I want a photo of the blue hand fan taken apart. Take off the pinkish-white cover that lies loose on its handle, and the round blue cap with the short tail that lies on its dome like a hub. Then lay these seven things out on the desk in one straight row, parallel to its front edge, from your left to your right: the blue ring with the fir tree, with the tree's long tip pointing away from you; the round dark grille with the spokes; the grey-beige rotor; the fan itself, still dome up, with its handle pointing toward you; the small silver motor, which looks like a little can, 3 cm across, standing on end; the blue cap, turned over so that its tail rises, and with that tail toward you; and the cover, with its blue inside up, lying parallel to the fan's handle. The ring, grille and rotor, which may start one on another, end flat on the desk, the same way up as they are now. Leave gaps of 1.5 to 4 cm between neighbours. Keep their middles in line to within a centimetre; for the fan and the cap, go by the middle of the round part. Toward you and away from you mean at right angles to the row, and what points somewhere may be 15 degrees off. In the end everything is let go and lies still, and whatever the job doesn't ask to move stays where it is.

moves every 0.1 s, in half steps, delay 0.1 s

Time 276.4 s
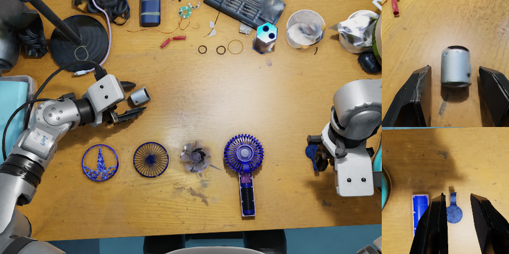C581 R552666253502588453400500496023e571606248 L466681291571561535545499411046e426630234

L494504498
L496504498
hold
hold
hold
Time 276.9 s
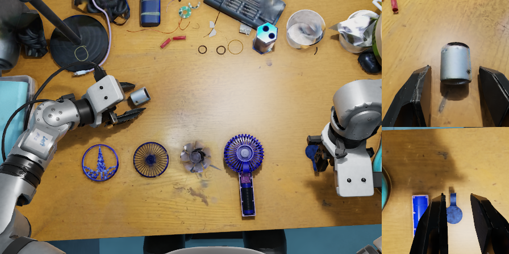C581 R552666253502588453400500495023e571606248 L466681291571561535545499411046e426630234

R500500500500498500536 L498500500500500500494
R500500500500498500536 L498500500500500500494
R500500500500498500522 L500500500500500500488
R500500500500498500505 L500500500500500500488
L500500500500500500488
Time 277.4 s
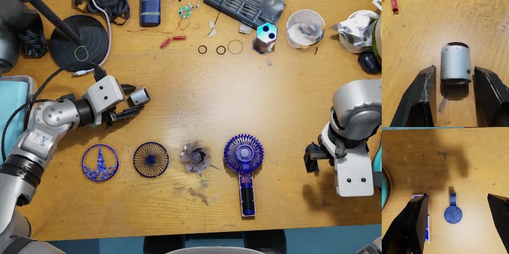C581 R552666253502588452400500495059e571606248 L466681291571561535545499411032e426630234

L500500500500500500488
L500500500500500500488
L500500500500500500494
L500500500500500500494
R502500502500502500500 L500484500500500500494
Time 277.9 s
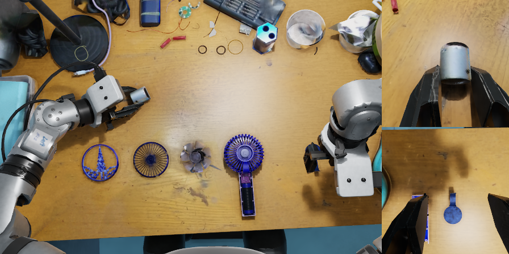C581 R552666253502588452400500495059e571606248 L466681291571561535545499411028e426629234

R502498502502504498500 L500470500500500500504
R502498504502506498500 L504460500
R504498502502508498500 L512458503
R504498502500508500500 L510460504
R502498502500506500500 L508466504
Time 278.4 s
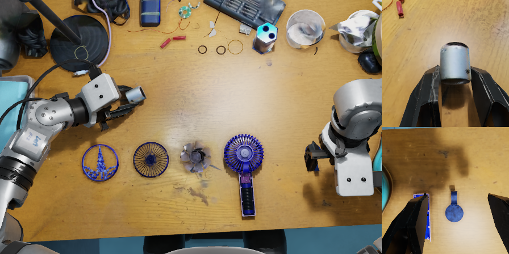C581 R552666254502588453400501497059e571605248 L464676290569563535545500411028e425626233

R502498502e496488502 L508470504
R502498502502506500500e496486502 L508474504
R506500500 L508474504
R506504496 L508474504
R504502498 L508474504
